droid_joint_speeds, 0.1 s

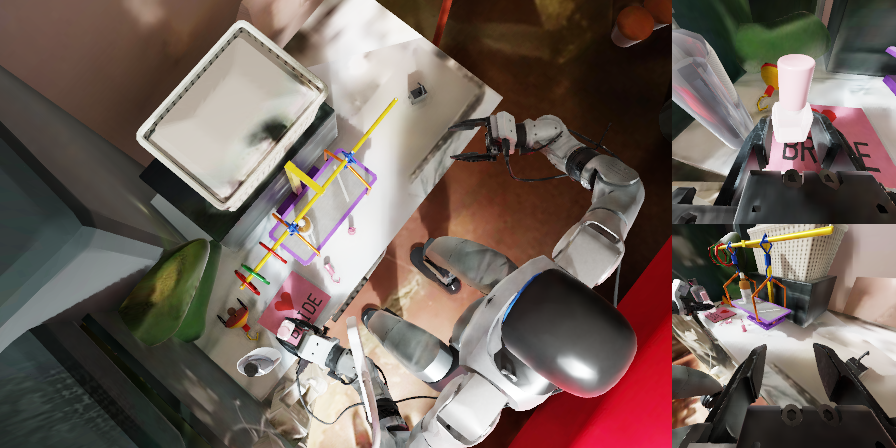R joints 2 -54 24 31 61 -39 55, 252 -242 127, 73 66 -18, 67 -74 -2, 50. L joints -3 46 -46 18 -49 -35 32, 285 250 35, 94 20 -29, 21 -98 -2, 36. Camera 246 141 1170, 8 -11 -99, -78 -63 0

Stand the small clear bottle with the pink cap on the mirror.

[0.00, 0.00, 0.00, 0.00, 0.00, 0.00, 0.00, 0.39, 0.07, 0.40, 0.03, -0.74, -0.06, 0.27, 0.34, 1.00]
